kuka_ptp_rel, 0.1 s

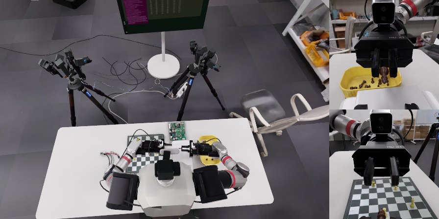R joints -18 -55 33 -82 25 -64 -37, 264 -140 237, 13 99 -7, 99 -13 -1, 15. L joints -33 26 -32 -77 -57 -64 17, 273 -48 242, -11 -99 -5, -99 11 1, 30. Camera -90 7 1497, 48 -2 -88, -6 -100 -1

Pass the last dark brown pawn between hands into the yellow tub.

R: PTP_REL {A1 0.52, A2 -4.58, A3 -0.19, A4 -1.21, A5 0.94, A6 1.80, A7 2.25}
R: GRIP(0.0)
L: PTP_REL {A1 1.40, A2 3.73, A3 0.21, A4 -4.52, A5 -1.38, A6 2.12, A7 -3.41}
L: GRIP(30.3)
